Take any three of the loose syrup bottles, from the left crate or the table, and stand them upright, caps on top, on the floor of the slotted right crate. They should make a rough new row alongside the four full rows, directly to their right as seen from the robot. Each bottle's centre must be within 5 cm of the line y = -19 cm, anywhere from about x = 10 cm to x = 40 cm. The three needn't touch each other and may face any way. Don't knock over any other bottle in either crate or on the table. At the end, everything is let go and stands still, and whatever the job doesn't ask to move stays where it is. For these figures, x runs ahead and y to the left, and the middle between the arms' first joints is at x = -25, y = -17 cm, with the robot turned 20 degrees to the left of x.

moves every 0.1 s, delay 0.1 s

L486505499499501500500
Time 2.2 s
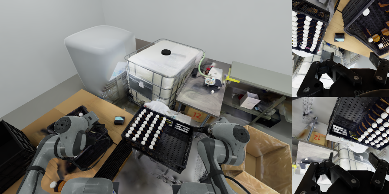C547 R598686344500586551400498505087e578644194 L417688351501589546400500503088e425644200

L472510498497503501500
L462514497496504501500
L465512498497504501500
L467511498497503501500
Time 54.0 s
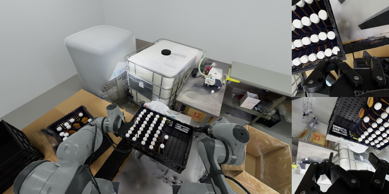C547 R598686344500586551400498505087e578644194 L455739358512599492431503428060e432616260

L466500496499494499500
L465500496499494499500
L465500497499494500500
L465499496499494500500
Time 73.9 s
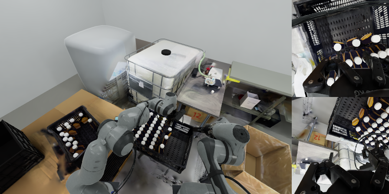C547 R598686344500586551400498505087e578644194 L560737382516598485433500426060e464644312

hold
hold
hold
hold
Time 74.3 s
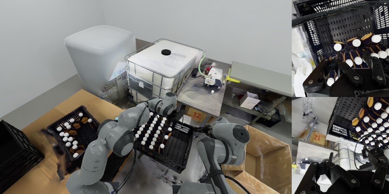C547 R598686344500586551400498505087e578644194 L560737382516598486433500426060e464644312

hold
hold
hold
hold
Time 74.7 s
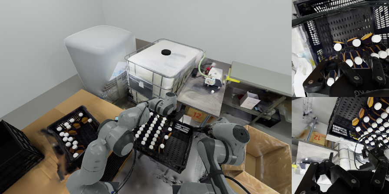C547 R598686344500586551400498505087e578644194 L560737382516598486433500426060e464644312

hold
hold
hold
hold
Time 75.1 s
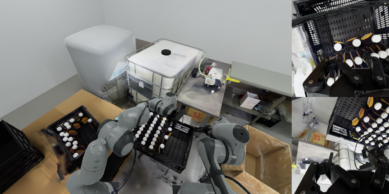C547 R598686344500586551400498505087e578644194 L560737382516598486433500426060e464644312

hold
hold
hold
hold
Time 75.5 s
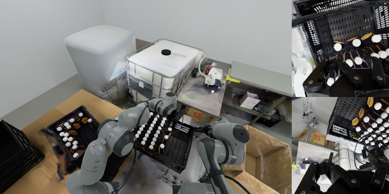C547 R598686344500586551400498505087e578644194 L560737382516598486433500426060e464644312

done
